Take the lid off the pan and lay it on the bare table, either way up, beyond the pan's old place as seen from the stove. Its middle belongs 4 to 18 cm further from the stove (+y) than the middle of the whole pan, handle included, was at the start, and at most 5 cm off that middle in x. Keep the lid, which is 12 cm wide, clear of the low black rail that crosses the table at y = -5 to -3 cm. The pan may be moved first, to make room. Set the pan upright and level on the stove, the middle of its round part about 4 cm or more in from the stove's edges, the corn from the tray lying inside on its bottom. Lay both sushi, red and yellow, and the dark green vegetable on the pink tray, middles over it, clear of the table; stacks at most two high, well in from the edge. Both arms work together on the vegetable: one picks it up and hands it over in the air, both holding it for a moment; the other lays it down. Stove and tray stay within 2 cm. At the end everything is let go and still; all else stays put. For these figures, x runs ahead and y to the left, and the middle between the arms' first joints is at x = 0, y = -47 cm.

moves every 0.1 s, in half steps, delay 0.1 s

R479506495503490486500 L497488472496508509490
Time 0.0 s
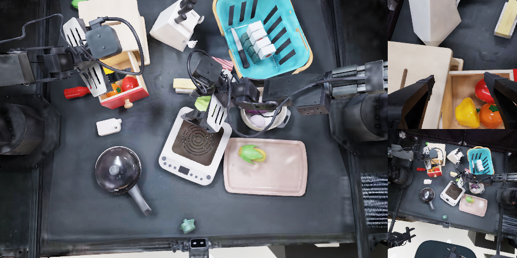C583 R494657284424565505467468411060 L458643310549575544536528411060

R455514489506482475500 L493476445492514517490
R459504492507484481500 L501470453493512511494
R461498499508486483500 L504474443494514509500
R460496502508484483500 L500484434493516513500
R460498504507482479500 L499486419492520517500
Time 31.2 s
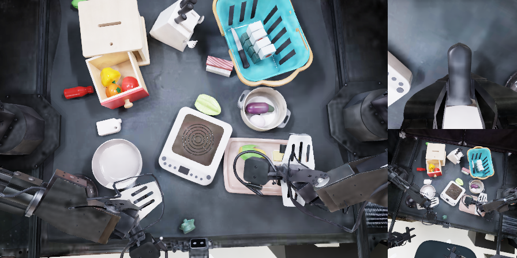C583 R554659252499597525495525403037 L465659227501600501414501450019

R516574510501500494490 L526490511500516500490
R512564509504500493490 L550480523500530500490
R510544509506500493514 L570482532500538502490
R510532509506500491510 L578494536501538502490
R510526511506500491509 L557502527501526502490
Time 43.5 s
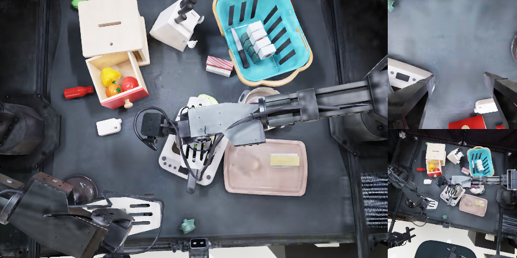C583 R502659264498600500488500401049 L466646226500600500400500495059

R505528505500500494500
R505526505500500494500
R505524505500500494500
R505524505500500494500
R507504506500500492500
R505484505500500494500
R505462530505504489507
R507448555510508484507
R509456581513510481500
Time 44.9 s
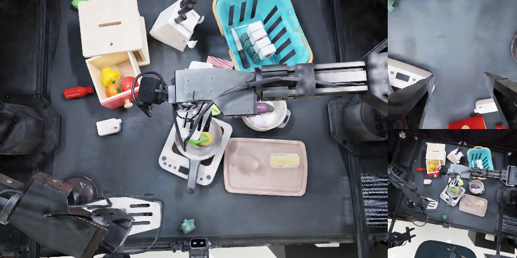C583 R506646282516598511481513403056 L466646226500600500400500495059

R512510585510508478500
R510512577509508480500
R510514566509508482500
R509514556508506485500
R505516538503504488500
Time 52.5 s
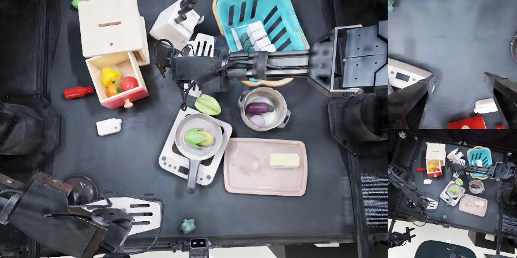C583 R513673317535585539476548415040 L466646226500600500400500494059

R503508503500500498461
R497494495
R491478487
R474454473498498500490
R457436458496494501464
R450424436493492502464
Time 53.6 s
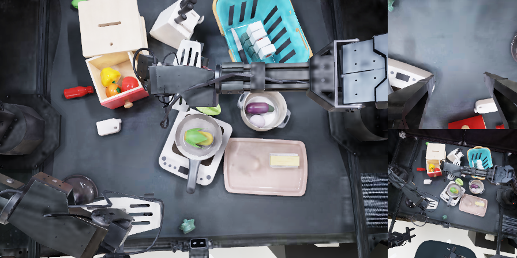C583 R505655302534587535480543412037 L466646226500600500400500494059

R491484487
R491488496
R491488496
R493488494
R493490494
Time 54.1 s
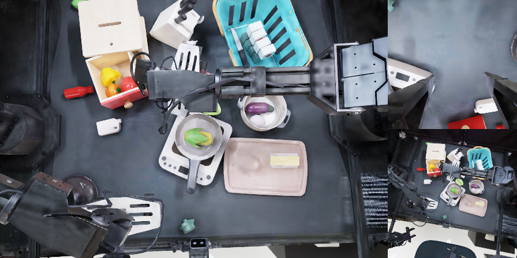C583 R505653300534587535481543412037 L466646226500600500400500494059

R493492494
R493490496
R493490494
R493490494
R493490494
R493490494
R493492496
R493492494
R493492496
R496492493
R495492495
R495492495
R495492495
R495492495
R495492495
R497492497
R497494497
R497494497
R497494497
R499496498
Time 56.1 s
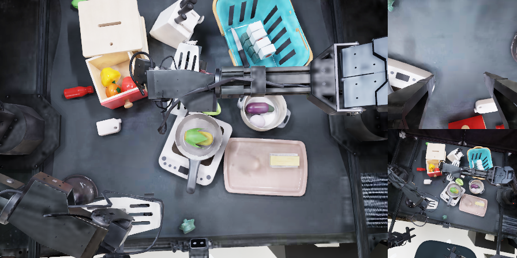C583 R504653300533588535481542411037 L466646226500600500400500494059

R499496498
R497496497
R499494498
R499494498
R497496497
R499496498
R499496498
R499498498
R495474480500496502490 L525510483500488500500
R493452463498494501490 L551516469500480500500
R494458466 L544514472500484500500
R501458453495496503490 L548518471500484500500
R508454444495496503490 L559522463500480500500
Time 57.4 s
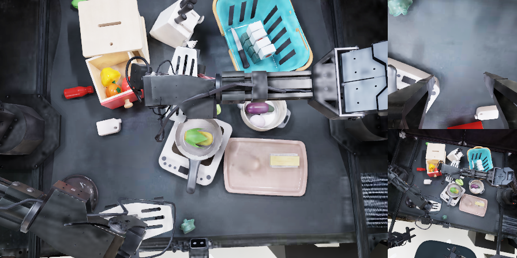C583 R504648295533588534483541411037 L471648223500600500401500485059

R512444435495494505490 L569530455500476500500
R509454449497496505490 L551520469500482498500
R516464444497496505490 L551520467499482498500
R525472440494496507490 L559520463499480498500
R536472429495496505490 L570526458500476500500
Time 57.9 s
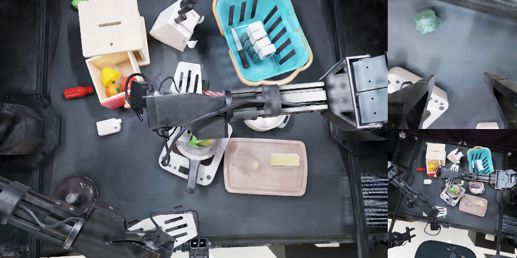C583 R506642284531589532485538409037 L483653216500600501405500470059

R544484420493494502490 L563522462500478500500
R548494421493494502490 L554514464498480500500
R551504428493494502490 L551510467499482498500
R553514435493494502490 L534506478499490498500
R556526440493494502490 L517500488
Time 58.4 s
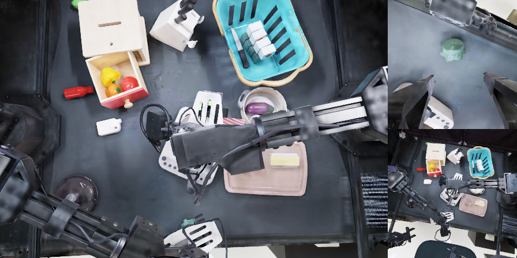C583 R515641269528592529489533406037 L494658209499600501411500455059

R558534442495494503490 L510496494
R555544452494494500490 L507494496
R553556462494494500490 L507494498
R551562469494494500490 L507496498
R546568481495494503490 L507496498
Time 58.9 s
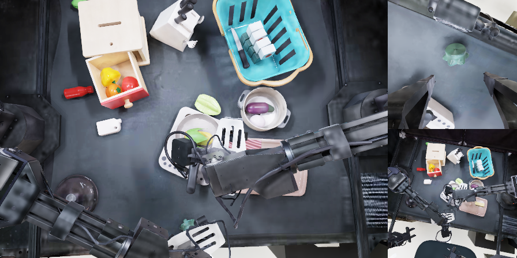C583 R526650258525593526493529405037 L495659208499600501411500455059

R544574488494494500490 L507496498
R536564497496496501490 L505496495
R527564500 L505496495
R518564500498498501490 L505494497
R514556501 L505496497
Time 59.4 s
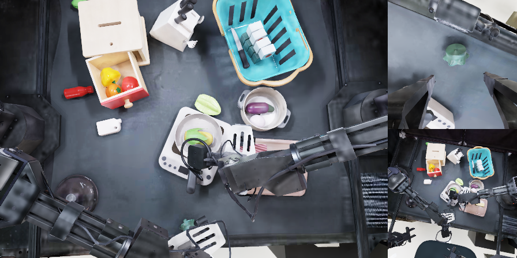C583 R532664257522595524496525403037 L495658208500600501411500455059

R512550501 L505496497
R512536501501500494514 L505496497
R512524501501500494510 L505496497
R512518501501500494508 L505496497
R512518501 L503496497
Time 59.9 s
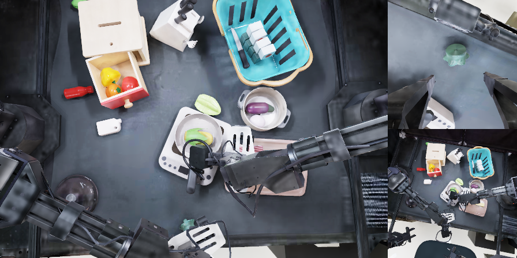C583 R532669257520595523496524403046 L495658208500600500411500455059

R512516501 L502498499
R514516501501502494500 L502498499
R512514501 L504498499
R512510503 L502498499
R510490500501500494500 L502498499
R507468496 L502498499
R514448512 L503498497
R520434528 L502498499
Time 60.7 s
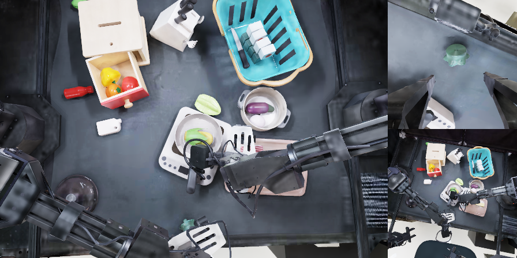C583 R533666257523594524496525403046 L496658208500600500411500455059

R522440534 L502498499
R533454549 L502498499
R543464560 L502498499
R547464567 L503498497
R535478550 L503498497
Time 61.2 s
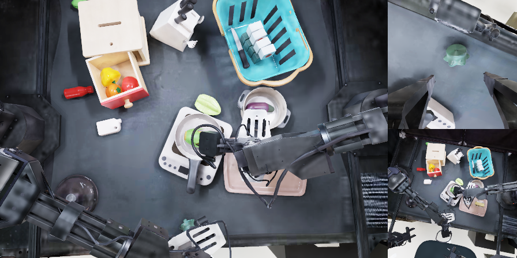C583 R539654265521595523497524403046 L496658208500600500411500455059

R534482547 L502496499
R537484548 L502496499
R539482551 L502496499
R534484546 L502496499
R526492529 L502496499
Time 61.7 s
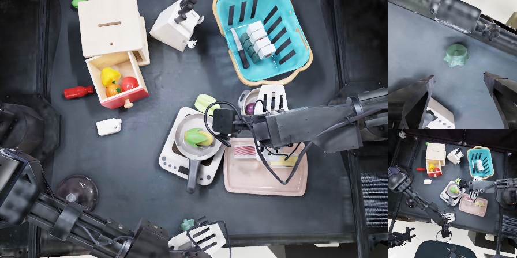C583 R545648275521595523497524403046 L496658208500600500411500455059

R521494524 L502496499
R519496521
R519496521
R518498521
R516498518
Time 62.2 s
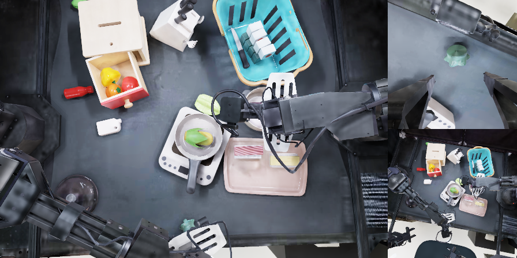C583 R548645279521595523497524403046 L496658208500600500411500454059

R517498516
R517498516
R515500516
R512504511
R510506509
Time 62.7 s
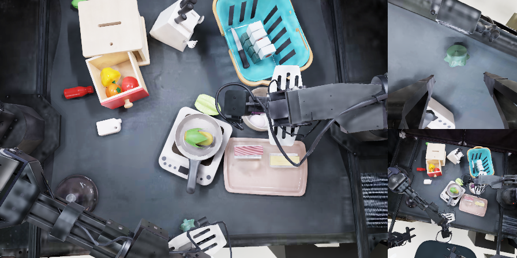C583 R549643282521595523496524403046 L496658208500600500411500454059

R509508504
R509510504
R507510506
R507510504
R505510503
R505510503
R507510504
R505510505
R507510504
R507510504
R507510504
R507510504
R505508503
R505508503
R503506503
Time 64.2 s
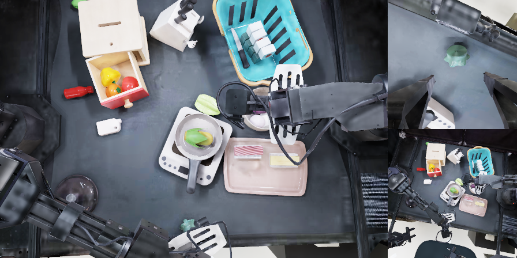C583 R550643282522595523496524403046 L496658208500600500411500454059

R501504502
R501504502
R501504502
R501506502
R501506502
R501506502
R502504500
R502506500
R502504500
R502506500 L498524501
R502504500 L495548503
R502506500 L495570505
R501504502 L492578506
R501506502 L493572504
R502504500 L495562505
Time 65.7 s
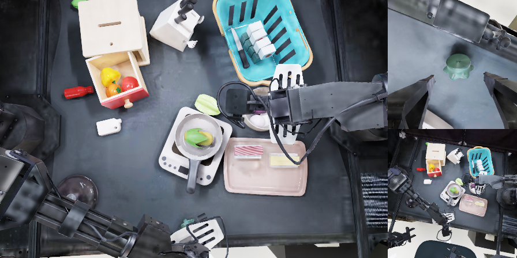C583 R550643282522595523496524403046 L496668208501600500411501454059

R500504500 L494550507
R501504502 L495538505
R501504502 L495524503501500502460
R502504500 L495514503501500502460
R502506500 L495508503501500502460
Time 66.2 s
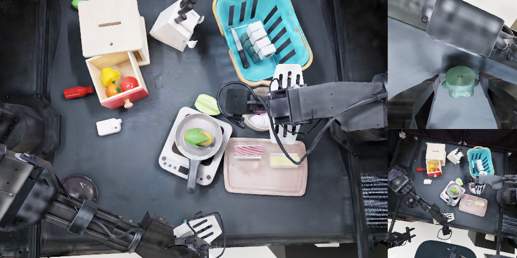C583 R550643282522595523496524403046 L496675208501600500411501454043

R501504502 L495508503501500502461
R501504502 L495508503501498502461
R502504500 L495508505501498502461
R502504500 L495486503
R502504500 L495466505
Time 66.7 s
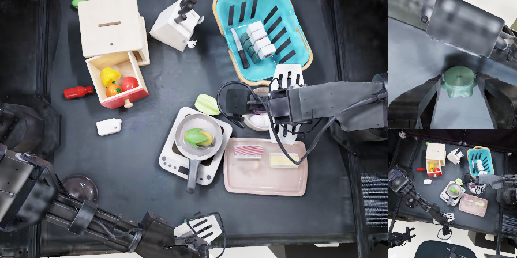C583 R550643283522595523496524403046 L496675208501600500411501454040

R488484499499500512500 L499428512502502492490
R476464496498498524500 L505392520502504482490
R464440497497496538514 L507372545506508468490
R455426497495494546514 L506374567509510463490
R450418496494492550509 L506380582513510458490
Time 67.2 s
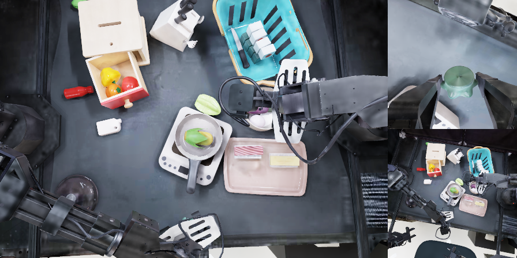C583 R547637282508597522494522403055 L496660213510599503410511457040

R449418498494492550500 L508384591513510456490
R449418498494494550500 L508390599513510456490
R449416498494494550500 L509392603513510456490
R447416497494494550500 L509394605513510458490
R447414497494494550500 L507398603513510458490
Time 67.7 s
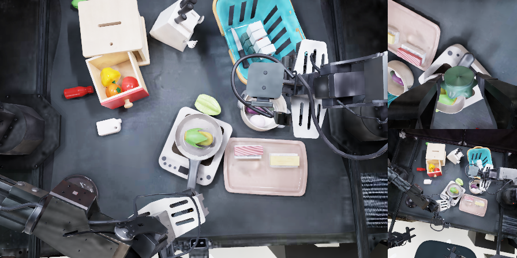C583 R538621282472595517493516402060 L497636231541590510415542468040

R447416499494494550500 L507400603513508458490
R445414499493494552500 L506402602513508456490
R445416497494492550500 L507406605514508458490
R445414497492492549500 L507406605514510458490
R443416498492494549500 L507410605514510458490
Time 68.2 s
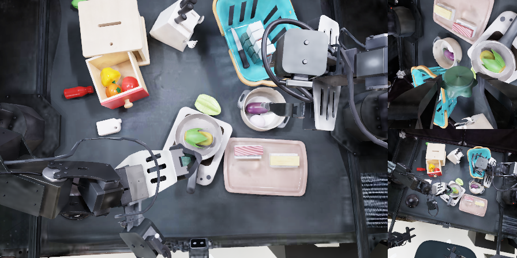C583 R528604282440579511494509401060 L499614251569571512431570480040

R441414498491494551500 L505410604513508458490
R439416497493494552500 L505416604512508460490
R439420497494494550500 L505422604510508461490
R433434498492494549500 L506440594509506465490
R426444498492494548500 L506456584503504470490
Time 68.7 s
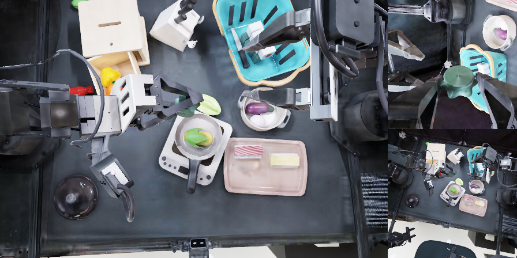C583 R516587281415552504497503400060 L500593273588545512455589495040

R425482502494496532500 L503482552500500484490
R432514502495498513500 L502498525494498492490
R442530500 L502508507
R451528498 L503510503
R459520500 L503512505
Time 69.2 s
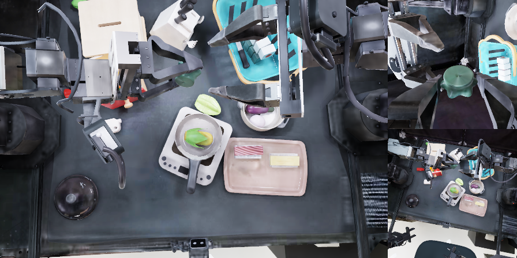C583 R504585282407537501499500400060 L500588281593535510465594497040

R461512499 L502512507
R467504498 L502510507
R474502498 L502512507
R476502496 L502512507
R476500496 L502510507
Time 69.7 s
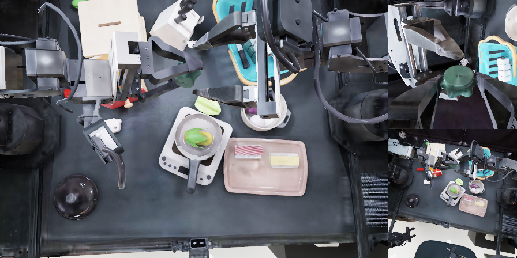C583 R499588282407538501499500400060 L500588281593535510465594497040

R474502496 L502512507
R474502496 L502512507
R479500495 L500510506
R483496496 L502510507
R487494495 L502510507
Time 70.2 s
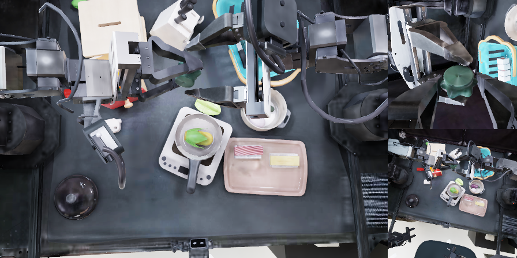C583 R496589282407538501499500400060 L500588281593535510465594497040

R489494495 L502510507
R489494495 L502510507
R489492495 L501508504
R489496493 L503510505
R489496493 L503510505
R489496495 L502510507
R489496495 L503510505
R489496495 L502510507
R489496493 L503510505
R489496495 L503510505
R493496496 L502510507
R493496496 L501508504
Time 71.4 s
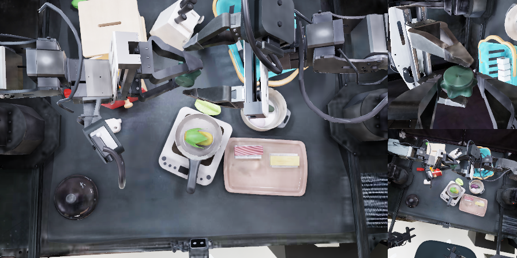C583 R495589282407537501499500400060 L500588281593535510465594497040

R493496496 L503508505
R493496496 L502510507
R493496496 L502510507
R495496497 L503510505
R495496495 L503510505
R495496497 L503510505
R495496497 L503510505
R493498496 L503510505
R495498497 L503510505
R495496497 L502510507
R495498497 L503510505
R493498496 L501508504
R493498494 L503510503
R495496497 L503510505
R495498495 L503510503
R497498495 L503510503
R497498495 L501508504
R497496495500500500460 L503508503
R497498495500500500460 L503510505
R497498497500500500460 L503510503
R496500501500500500469 L502508499
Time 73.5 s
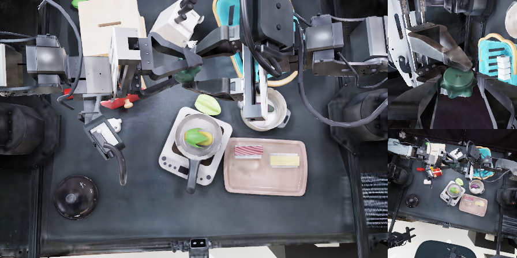C583 R495589281407537500500500400032 L500588282593535511465594497040

R496496501500500502470 L503508497
R496500501500500500470 L502510499
R497498503 L503508497
R497498503 L502508499
R497500503 L503510497
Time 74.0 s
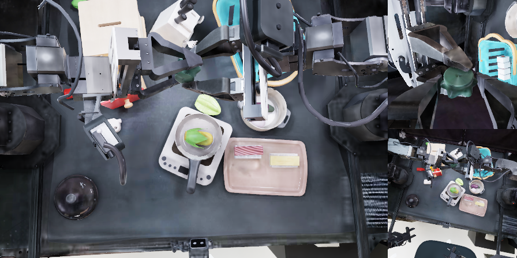C583 R495589281407537500500500400032 L500588282593535511465594497040

R498498501 L503508497
R498498501 L503508497
L503510497
L503508497
R498498501 L503510497
L503508497
R497498503 L503510497
L503510497
R496498501 L503508497
L502508499
L504506499
L505508497
L504510499
L504506499
L505508497
L505506497
L505508497
L505510497
L505508497
L505508497500500502521
L505508497500500502521
L505508497500500502518
L505508495
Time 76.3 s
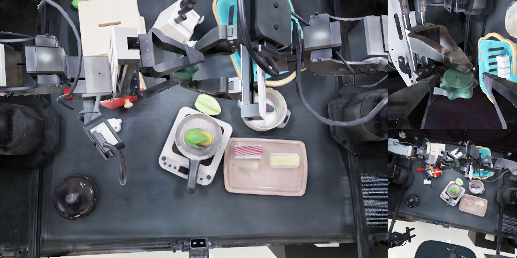C583 R494589281407537500500500400032 L500588282593535512465594497057

L505508497
L503508495
L505508495
R521496499498502500490 L487502493
R540488498498504500490 L467496490
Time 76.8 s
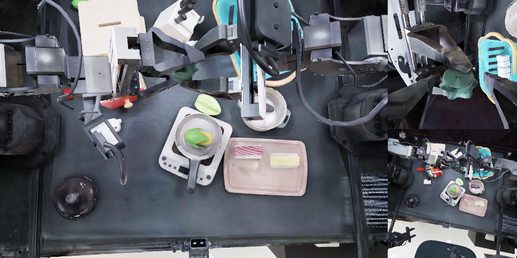C583 R495589281407537501499500400032 L500589283593535512465594497059

R556508483495514495490 L450484487
R564530466492522490490 L439478487
R559540455497520487490 L447480489
R552550455503518486490 L451484488
R551556461501522486490 L455490489
